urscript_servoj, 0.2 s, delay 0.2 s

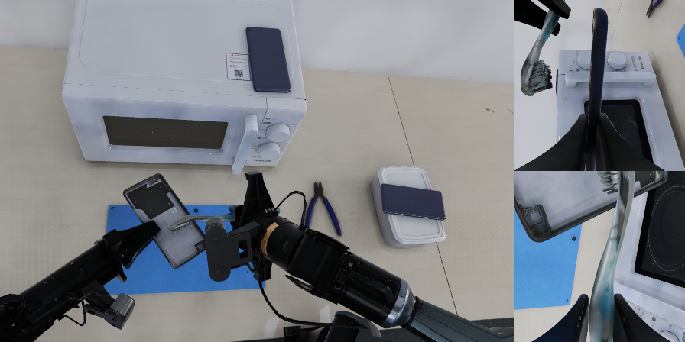R joints 56 60 -48 -23 52 -37, 204 -126 248, 53 25 -81, 82 13 56, 16. L joints -63 84 -12 -12 -60 95, 192 10 215, 60 -79 -13, -7 12 -99, 6. Camera -5 -10 867, 41 -22 -88, -8 -98 21
servoj([0.9805, 1.0396, -0.8331, -0.4019, 0.9077, -0.6530]) # right
rq_move(214) # right
servoj([-1.1055, 1.4585, -0.2171, -0.2105, -1.0406, 1.6578]) # left
rq_move(240) # left

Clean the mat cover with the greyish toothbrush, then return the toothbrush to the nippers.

servoj([0.9799, 1.0277, -0.8433, -0.4113, 0.9054, -0.6518]) # right
rq_move(255) # right
rq_move(255) # left
